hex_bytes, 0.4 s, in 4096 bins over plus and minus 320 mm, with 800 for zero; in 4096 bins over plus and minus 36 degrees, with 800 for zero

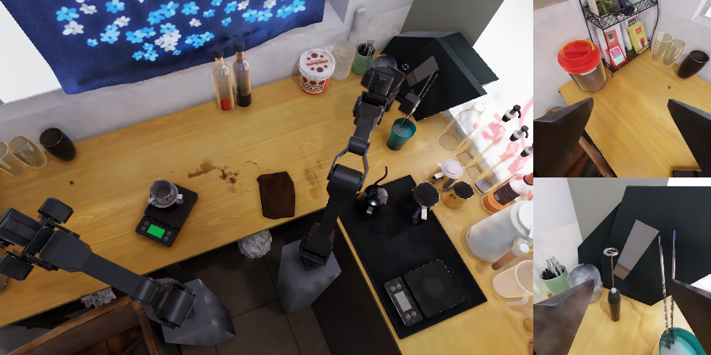R 425 921 770, 67 32 67, 71 -3 -70, 85. L -573 852 255, -72 62 31, 40 1 91, 86. Camera 1143, 0 90 43, 100 0 0

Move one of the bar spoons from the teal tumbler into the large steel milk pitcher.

80C87782388484880C0008027FF7FF800800800000
